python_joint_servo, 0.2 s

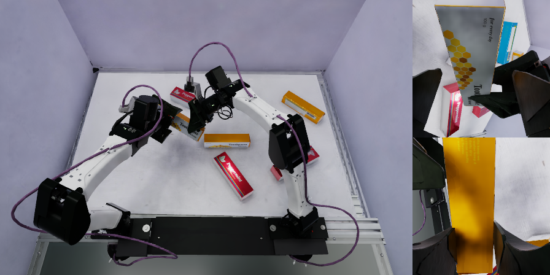R joints 33 126 111 -45 -53 -6, 333 67 169, -18 83 -52, 74 -23 -63, 39. L joints -24 73 53 -18 -5 -77, 344 132 202, 75 -22 -63, 48 -48 74, 91. Camera -160 6 960, 49 1 -87, 0 -100 -1
right.servo_j([0.568, 2.192, 1.932, -0.784, -0.929, -0.107])
right.gripper.move(0.039)
left.servo_j([-0.420, 1.280, 0.933, -0.317, -0.086, -1.347])
left.gripper.move(0.091)

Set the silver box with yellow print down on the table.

right.servo_j([0.557, 2.242, 1.974, -0.801, -0.932, -0.145])
right.gripper.move(0.032)
left.servo_j([-0.434, 1.128, 1.040, -0.592, -0.099, -1.357])
